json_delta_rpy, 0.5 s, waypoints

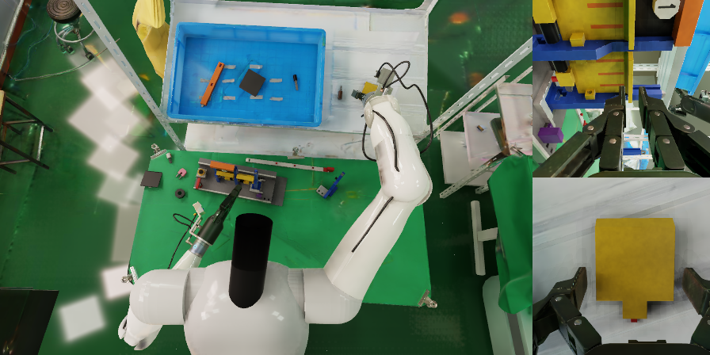R 681 -441 303, 59 -22 -78, -38 -92 -3, 89. L 375 58 144, 85 -52 0, 0 0 100, 13. Camera 40 -42 1347, 30 -1 -95, -1 -100 1

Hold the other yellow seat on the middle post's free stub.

{"right": {"position": {"x": -0.3, "y": 0.5, "z": -0.6}, "rotation": {"roll": 0.2, "pitch": -0.3, "yaw": 0.1}, "grip": 0.40}, "left": {"position": {"x": -0.2, "y": -0.2, "z": 0.0}}}
